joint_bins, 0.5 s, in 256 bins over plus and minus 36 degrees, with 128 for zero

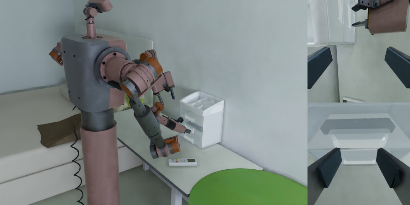R joints 121 -97 -143 -76 -30 67 63, 533 -49 88, 86 -3 -50, -5 -100 -1, 52. L joints -130 -92 146 -102 -31 104 25, 489 70 248, 21 -26 -94, -97 3 -23, 78. Camera -546 -1219 837, 55 76 -34, 81 -59 0

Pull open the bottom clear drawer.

123 128 121 144 119 116 146 171 128 128 128 128 128 128 128 255
